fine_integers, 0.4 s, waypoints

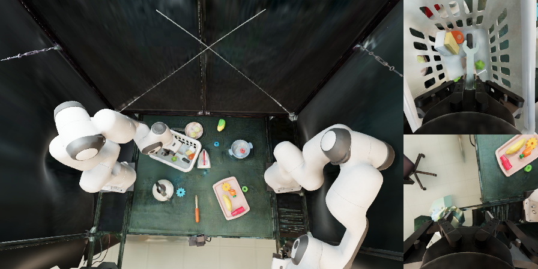R -421 -372 221, 0 0 -100, 98 -19 0, 85. L 157 174 59, -4 -5 -100, -84 54 0, 19. Camera -232 -28 1377, 35 1 -94, 0 -100 -1
-42075,-37216,22073,24259,19911,46,8495,15736,17381,5942,14798,-27064,432,1880

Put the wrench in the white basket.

-42065,-37214,22078,24256,19907,55,8495,15736,17381,5942,14798,-27064,432,2972
